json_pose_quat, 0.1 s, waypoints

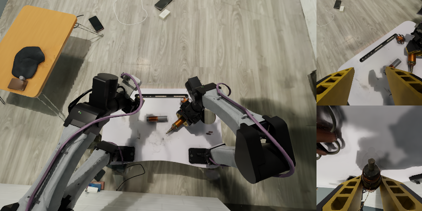R 167 -99 29, -28 31 -91, -75 -66 1, 29. L 242 121 168, 51 -36 -78, -56 -83 2, 65. Camera 55 5 717, 26 2 -97, 3 -100 -2
{"right": {"position": [0.167, -0.099, 0.029], "rotation": [0.085, -0.889, 0.404, 0.196], "gripper": 0.029}, "left": {"position": [0.242, 0.121, 0.168], "rotation": [0.104, 0.903, -0.275, 0.313], "gripper": 0.065}}

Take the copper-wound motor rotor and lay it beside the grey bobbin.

{"right": {"position": [0.162, -0.101, 0.017], "rotation": [0.087, -0.888, 0.404, 0.200], "gripper": 0.000}, "left": {"position": [0.242, 0.124, 0.165], "rotation": [0.097, 0.906, -0.276, 0.306], "gripper": 0.066}}
